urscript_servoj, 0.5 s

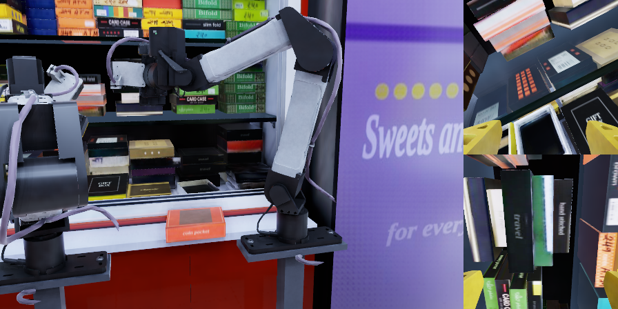R joints 54 77 54 24 46 -91, 331 26 352, 99 15 1, -1 -1 100, 89. L joints 13 22 23 -11 24 27, 252 219 255, 97 -20 -16, -24 -89 -39, 61. Camera -688 83 354, 95 -26 -20, -26 -97 0
servoj([0.9437, 1.3495, 0.9409, 0.4245, 0.7950, -1.5798]) # right
rq_move(13) # right
servoj([0.2267, 0.3873, 0.3947, -0.1875, 0.4275, 0.4767]) # left
rq_move(90) # left

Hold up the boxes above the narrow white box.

servoj([0.9436, 1.3708, 0.9492, 0.4097, 0.7951, -1.5884]) # right
rq_move(11) # right
servoj([0.3947, 0.5328, 0.4998, -0.1772, 0.6148, 0.2687]) # left
rq_move(93) # left
